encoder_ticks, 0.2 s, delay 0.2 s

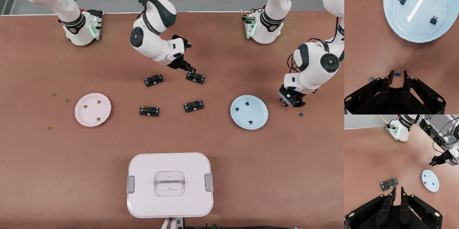R joints 30 27 32 -117 48 164 -127, 314 95 146, -12 60 -79, 68 63 37, 18. L joints 0 14 5 -150 0 164 62, 427 574 19, 0 0 -100, -83 -55 0, 35. Camera 869 28 1034, -35 -3 -94, -1 100 -2
2389,2351,2415,712,2599,3919,601,18,2050,2205,2107,340,2042,3917,2755,35

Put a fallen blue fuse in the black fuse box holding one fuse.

2389,2351,2415,712,2599,3919,601,18,2056,2220,2100,353,2036,3918,2758,35
